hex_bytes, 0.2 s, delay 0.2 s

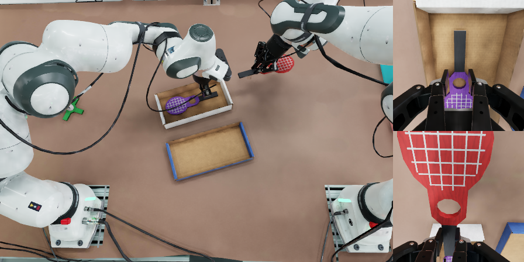R 195 909 569, -43 89 -14, 30 -1 -96, 21. L -15 967 511, 0 100 0, 30 0 -95, 34. Camera 1036, -4 94 33, 100 4 0

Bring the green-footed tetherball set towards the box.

800800800800800800FFF7236E479C7FA8056D59DF
